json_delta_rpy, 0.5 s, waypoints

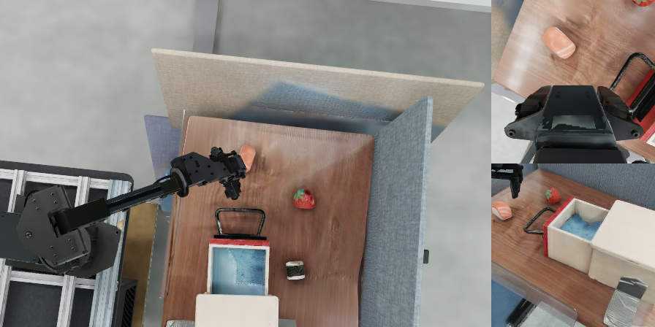R 278 181 114, 0 4 -100, 55 -84 -3, 56. Camera 334 79 1099, -2 13 -99, 99 16 0

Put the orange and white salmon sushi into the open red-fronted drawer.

{"arm": {"position": {"x": 7.2, "y": 42.5, "z": -25.3}, "rotation": {"roll": -1.3, "pitch": 0.3, "yaw": 38.2}}}
